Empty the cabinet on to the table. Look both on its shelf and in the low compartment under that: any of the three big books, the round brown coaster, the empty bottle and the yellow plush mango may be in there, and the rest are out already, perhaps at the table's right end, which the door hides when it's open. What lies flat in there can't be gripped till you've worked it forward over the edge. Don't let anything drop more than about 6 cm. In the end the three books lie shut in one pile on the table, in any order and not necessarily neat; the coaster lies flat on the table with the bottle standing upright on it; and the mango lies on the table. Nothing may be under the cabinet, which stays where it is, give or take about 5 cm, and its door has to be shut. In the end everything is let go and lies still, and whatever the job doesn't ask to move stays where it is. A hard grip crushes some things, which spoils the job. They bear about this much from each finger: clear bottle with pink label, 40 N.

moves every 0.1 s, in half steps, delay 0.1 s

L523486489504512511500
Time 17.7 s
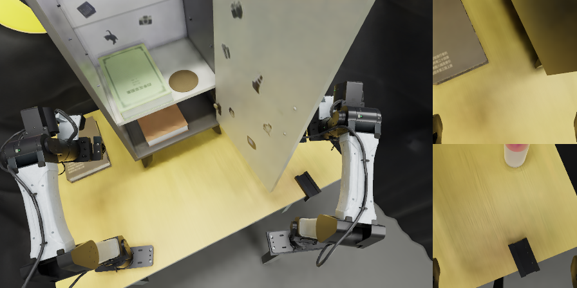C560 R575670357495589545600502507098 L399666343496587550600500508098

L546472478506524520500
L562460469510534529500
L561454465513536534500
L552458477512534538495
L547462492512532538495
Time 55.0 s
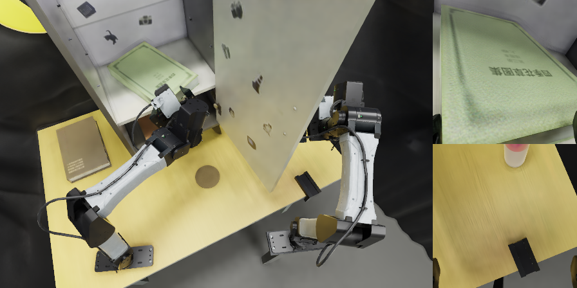C560 R575670358495589545600502507098 L461650380458517589582466546097

L557498503503514486500
L553498502503514486500
L549498501503514486500
L543498500503514486500
L539498501503514486500
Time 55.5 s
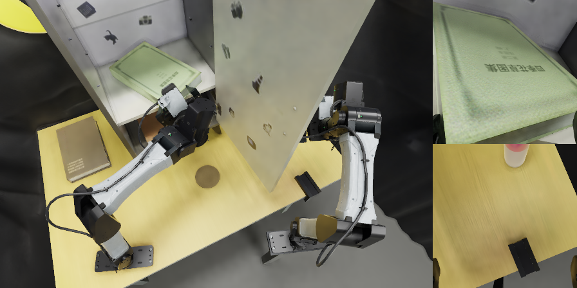C560 R575670358495589545600502507098 L465649380459517589583466545097

L540498497503514488500
L543498491503514488500
L543498489503512488500
L539498492503512488500
L531498497503510488500
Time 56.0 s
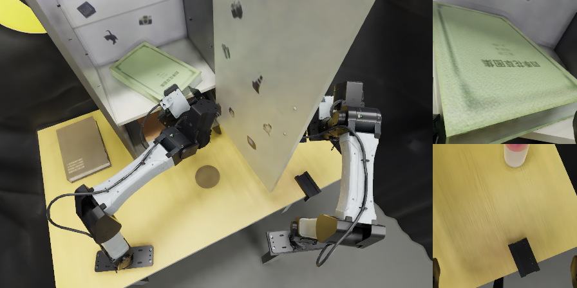C560 R575670358495589545600502507098 L467649379460517590583466544097

L529498498503510488500
L529498498503510488500
L529498500503510488500
L527498500502510490500
L520500501502508492500
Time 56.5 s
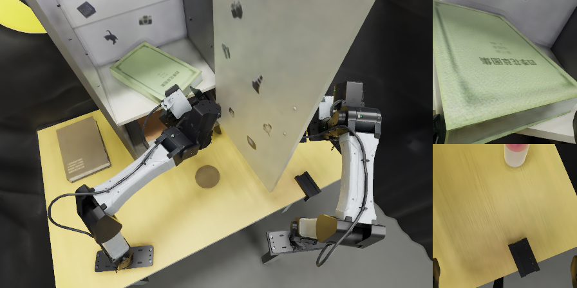C560 R575670358495589545600502507098 L468649379461517591583464542097

L514500501501506494500
L510500502501504494500
L505500503
L503500503
hold
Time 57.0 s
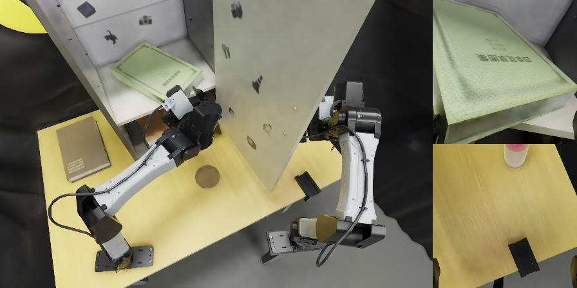C560 R575670358495589545600502507098 L470649379464518592583461540097

hold
hold
L506500481501496504500
L513498462500492508500
L514496456496494520500
L505494460492494533500
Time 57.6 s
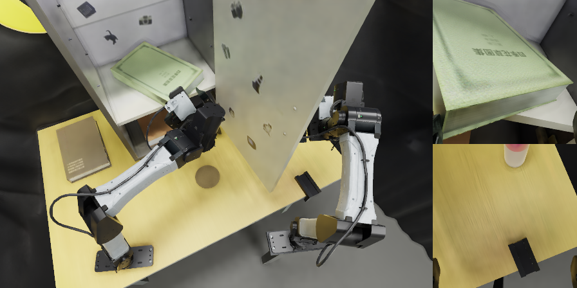C560 R575670358495589545600502507098 L474649377467518593584460538097

L479492475489494549492
L466488486486496560492
L461490491485498566490
L457490490484500568495
L454484487487502567492
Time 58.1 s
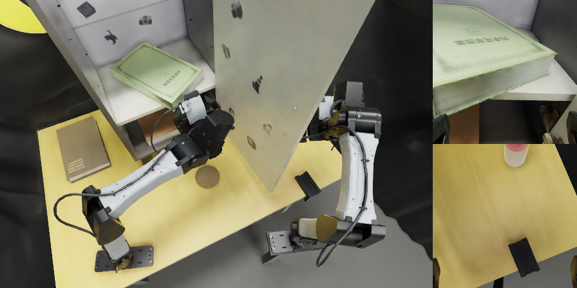C560 R575670358495589545600502507098 L479651374469518594593484533086

L450474487488502563494
L451470489491502559492
L453472491491502559495
L455480492488504561492
L457482492488504561494
